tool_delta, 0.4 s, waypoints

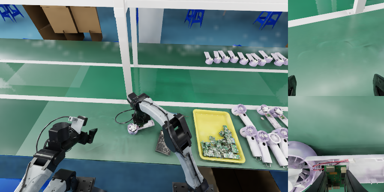R -12 783 400, 0 100 -1, 96 1 29, 22. L -298 675 320, 25 58 77, 95 0 -30, 92. Camera 832, 1 78 63, 100 -1 0

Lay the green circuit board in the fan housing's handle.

R497493500500500500489 L500500500500500500501
